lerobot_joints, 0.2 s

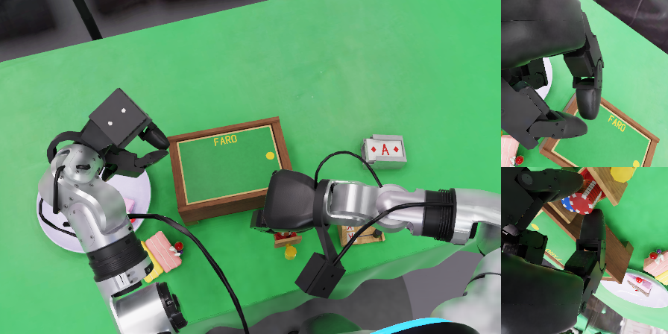R joints -41 -57 67 -21 -39 1 9, 235 -59 97, 14 -6 -99, 32 95 -1, 22, tips 15 66 130, 14 96 126, -32 41 64. L joints -47 12 17 18 52 23 -63, 370 87 204, -28 -70 -66, -96 24 15, 5, tips 7 -79 119, 7 -91 127, -39 -44 57. Camera 72 59 771, 38 -13 -92, -34 -94 0
{"right_j1.pos": -41.2, "right_j2.pos": -57.2, "right_j3.pos": 66.7, "right_j4.pos": -21.3, "right_j5.pos": -38.7, "right_j6.pos": 0.6, "right_j7.pos": 8.9, "right_grip.pos": 23, "right_thumb_x.pos": 15.0, "right_thumb_y.pos": 66.3, "right_thumb_z.pos": 130.5, "right_index_x.pos": 14.2, "right_index_y.pos": 96.3, "right_index_z.pos": 125.6, "right_middle_x.pos": -31.8, "right_middle_y.pos": 41.4, "right_middle_z.pos": 64.1, "left_j1.pos": -47.0, "left_j2.pos": 11.7, "left_j3.pos": 17.1, "left_j4.pos": 18.3, "left_j5.pos": 52.2, "left_j6.pos": 23.3, "left_j7.pos": -63.3, "left_grip.pos": 5, "left_thumb_x.pos": 7.2, "left_thumb_y.pos": -79.2, "left_thumb_z.pos": 118.9, "left_index_x.pos": 7.3, "left_index_y.pos": -91.1, "left_index_z.pos": 126.8, "left_middle_x.pos": -39.0, "left_middle_y.pos": -43.6, "left_middle_z.pos": 56.9}

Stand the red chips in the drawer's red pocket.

{"right_j1.pos": -40.3, "right_j2.pos": -56.0, "right_j3.pos": 67.9, "right_j4.pos": -19.0, "right_j5.pos": -40.3, "right_j6.pos": 0.1, "right_j7.pos": 7.4, "right_grip.pos": 6, "right_thumb_x.pos": 15.0, "right_thumb_y.pos": 66.2, "right_thumb_z.pos": 130.5, "right_index_x.pos": 14.1, "right_index_y.pos": 96.8, "right_index_z.pos": 125.7, "right_middle_x.pos": -31.8, "right_middle_y.pos": 41.4, "right_middle_z.pos": 64.0, "left_j1.pos": -47.0, "left_j2.pos": 11.7, "left_j3.pos": 17.1, "left_j4.pos": 18.3, "left_j5.pos": 52.2, "left_j6.pos": 23.3, "left_j7.pos": -63.3, "left_grip.pos": 3, "left_thumb_x.pos": 7.1, "left_thumb_y.pos": -78.4, "left_thumb_z.pos": 119.3, "left_index_x.pos": 7.2, "left_index_y.pos": -91.3, "left_index_z.pos": 126.9, "left_middle_x.pos": -39.0, "left_middle_y.pos": -43.6, "left_middle_z.pos": 56.8}
